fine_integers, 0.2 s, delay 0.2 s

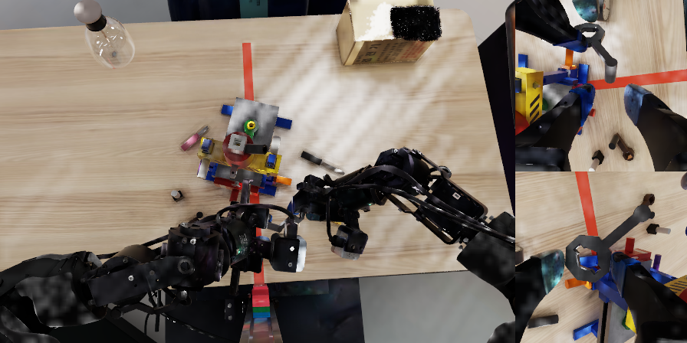R 219 -83 113, -15 64 -75, 17 77 62, 38. L 189 -19 159, 18 -46 -87, -94 17 -28, 26. Camera 154 1 750, 22 -2 -98, -5 -100 1
21858,-8256,11264,-1583,-27569,-9989,3808,18925,-1900,15932,17938,-22822,7319,2618

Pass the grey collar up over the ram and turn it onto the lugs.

21875,-8285,11250,-1599,-27572,-9989,0,18938,-2867,14241,17818,-22781,7128,2600
